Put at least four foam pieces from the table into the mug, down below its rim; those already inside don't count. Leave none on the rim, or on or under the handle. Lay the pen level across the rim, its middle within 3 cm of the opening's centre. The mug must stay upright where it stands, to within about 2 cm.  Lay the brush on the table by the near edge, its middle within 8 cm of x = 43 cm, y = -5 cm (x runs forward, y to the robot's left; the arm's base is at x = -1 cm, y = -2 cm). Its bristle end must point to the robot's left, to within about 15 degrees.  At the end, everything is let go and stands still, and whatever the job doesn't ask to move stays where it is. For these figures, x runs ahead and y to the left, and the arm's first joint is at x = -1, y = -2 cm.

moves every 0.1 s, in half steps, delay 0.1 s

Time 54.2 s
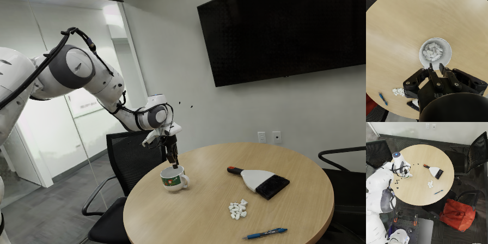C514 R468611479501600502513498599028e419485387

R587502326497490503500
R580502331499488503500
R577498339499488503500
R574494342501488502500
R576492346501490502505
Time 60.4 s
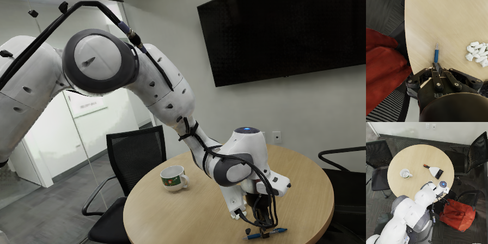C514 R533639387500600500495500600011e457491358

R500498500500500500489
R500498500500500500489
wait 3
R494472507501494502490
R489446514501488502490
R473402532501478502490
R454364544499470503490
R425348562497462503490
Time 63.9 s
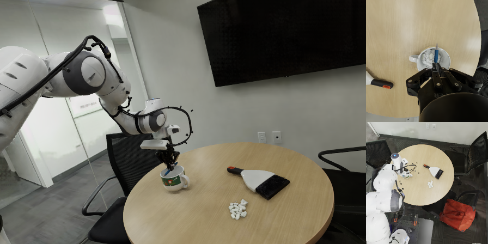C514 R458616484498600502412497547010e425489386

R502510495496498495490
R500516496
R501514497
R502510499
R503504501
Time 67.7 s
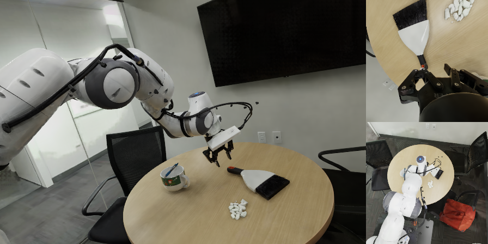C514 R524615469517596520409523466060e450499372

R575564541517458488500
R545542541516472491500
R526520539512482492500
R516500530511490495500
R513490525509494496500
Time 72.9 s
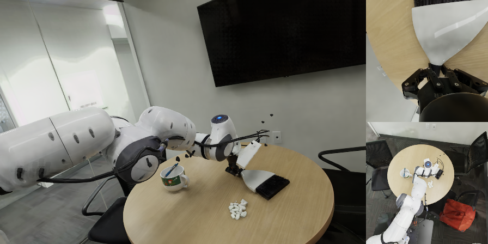C514 R540637479519592535423536447036e453539374

R500500500500500500464
R500500500500500500464
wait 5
R496472495
R491444489
R478418475500504500490
R466396454498510501490
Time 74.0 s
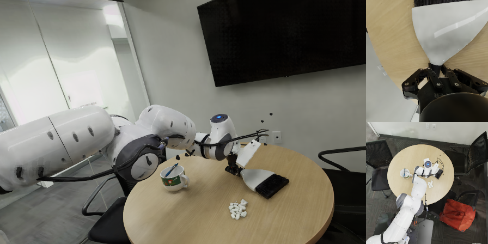C514 R539635480519591536424537447036e453536374

R453408429496536502490
R442428408495558502490
R428454387493574503490
R418472379493584503490
R414478374495588502490
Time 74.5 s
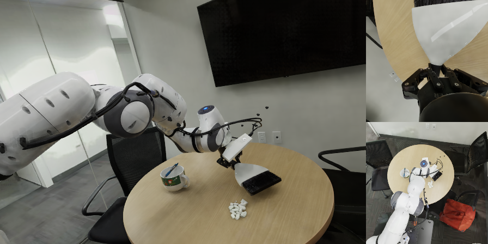C514 R534625474528591530413537469036e452513375

R415476372499590503490
R417474373501592502490
R419474372501592502490
R421476371503592501490
R419480372503592501490
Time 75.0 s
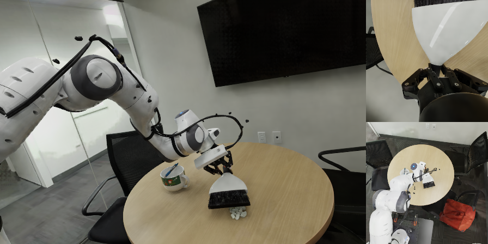C514 R521624459539592510409537518036e434497385

R420484369501592502490
R420484369501594502490
R421484371502594504490
R422486373502594504490
R422486373500592504490
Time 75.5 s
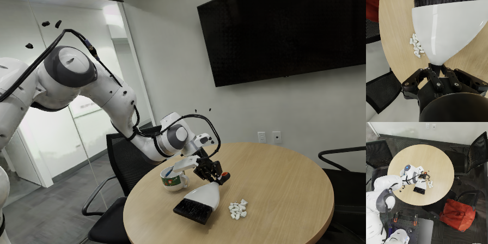C514 R508624444539591489432537564036e418490391

R422486373499592503490
R423486375499592503490
R421488375501594502490
R419488376501594502490
R419488376501594502490
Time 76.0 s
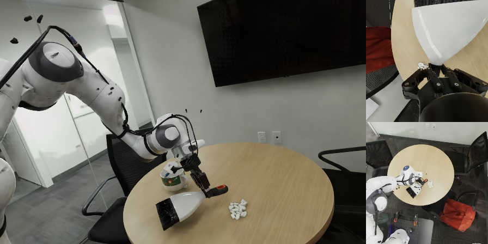C514 R495625428527592471476536590036e409487391

R419488376499592503490
R418486379499592503490
R421494386499594503490
R425502395499594503490
R438522409499570503490
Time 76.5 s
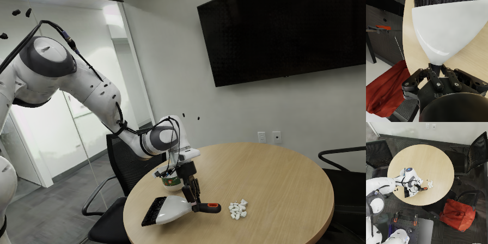C514 R483626413507592462527535590036e407484390

R451538423499546503490
R464550437499526503490
R476560451498518501490
R487548460500512500490
R495532465499510498490
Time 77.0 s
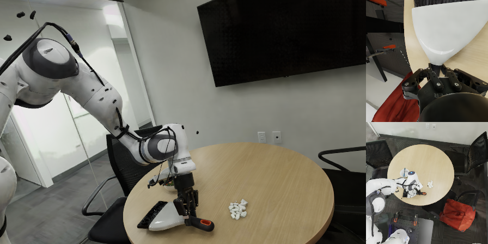C514 R476633406498592461544536582036e408485391

R498514470500510500490
R499504474500510500490
R498500477500510500490
R498500477500510500490
R498506477501508502490
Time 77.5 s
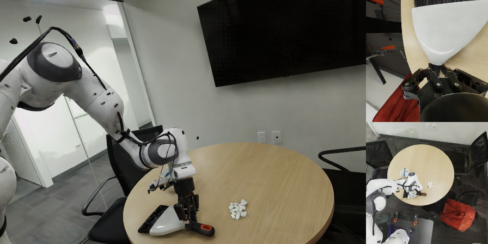C514 R476636404498592460546536581036e408487392

R496510480
R494506487
R494502492
R492500492
R493500494
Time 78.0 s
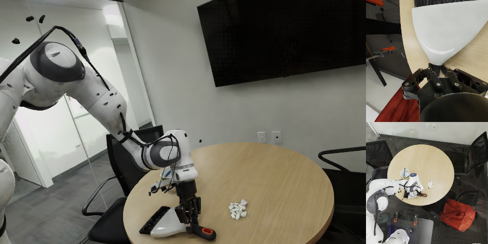C514 R477637403496592461548536580036e411487391

R493500494
R493500494
R493500494
R493500494
R493500494
R495500493
R496500495
R498500496
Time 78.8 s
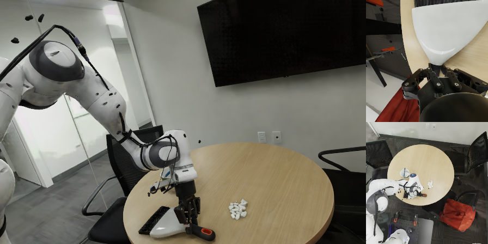C514 R476637402497592461548535580036e411486391

hold
hold
hold
hold
R502496499499500498514
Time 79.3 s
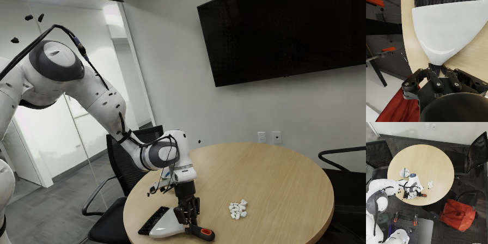C514 R476637402497592461548536580036e411486391

R502494499499500498511
R503494501500500500511
R503494503500500500506
R506472515
R506450524
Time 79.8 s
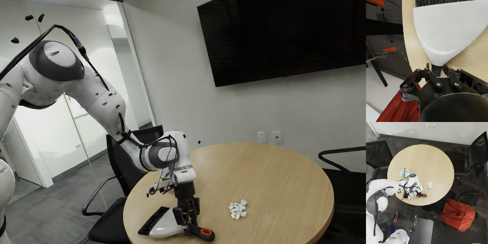C514 R475637401496592460548536580047e410486390

R508416534
R507386536
R506380532500500500522
R502388525500500500522
R498418514498500501520
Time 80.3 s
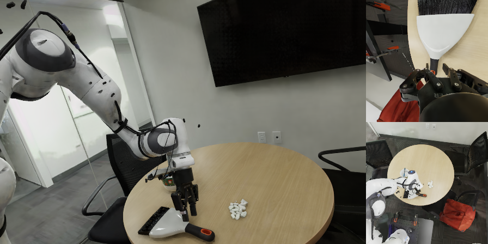C514 R477624406497592461548535581055e409479387

R497444503498500501509
R497468497
R498480496
R499486498
R498484501
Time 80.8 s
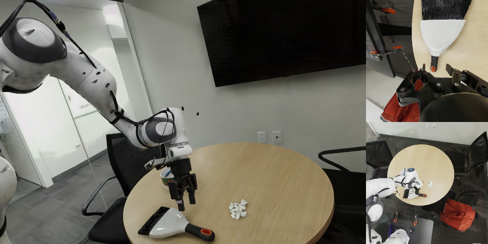C514 R477617407496592462547535581069e408474383

R499484503
R499484503
R499486503
R499490503
R501494502
